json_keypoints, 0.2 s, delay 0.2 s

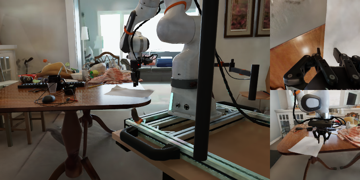R 574 -175 35, 0 0 -100, -58 82 0, 39. Camera -608 711 309, 79 -58 -21, -60 -80 0
{"arm": {"points": [574.1, -174.3, 155.0, 590.8, -199.0, 35.1, 556.6, -150.7, 35.0]}}

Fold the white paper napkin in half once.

{"arm": {"points": [572.2, -175.0, 141.6, 589.1, -199.8, 21.6, 554.6, -151.0, 21.6]}}
